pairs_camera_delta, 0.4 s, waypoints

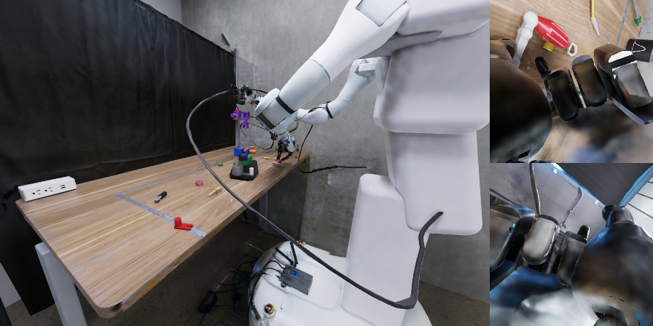R -33 -395 916, -9 12 -99, 100 -3 -9, 28, tips -23 -142 244, -21 -180 244, -5 -143 145, 21 -137 143, 37 -147 131. L 209 -17 1048, -38 71 59, 72 -18 67, 26, tips -43 148 230, -42 184 228, -20 155 132, 0 156 130, 15 166 116. Camera 294, 0 -97 -26

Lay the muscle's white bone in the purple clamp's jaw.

R: position x=+0 y=+0 z=+0 rotation rx=+0.1 ry=+0.0 rz=+0.0 grip=+2 thumb thumb_x=+0 thumb_y=+0 thumb_z=+0 index index_x=+0 index_y=+0 index_z=+0 middle middle_x=+0 middle_y=+0 middle_z=+0 ring ring_x=+0 ring_y=+0 ring_z=+0 little little_x=+0 little_y=+0 little_z=+0 | L: position x=-7 y=+24 z=+14 rotation rx=+0.1 ry=+0.0 rz=+0.1 grip=+3 thumb thumb_x=+0 thumb_y=+0 thumb_z=+0 index index_x=+0 index_y=+0 index_z=+0 ring ring_x=+0 ring_y=+0 ring_z=+0
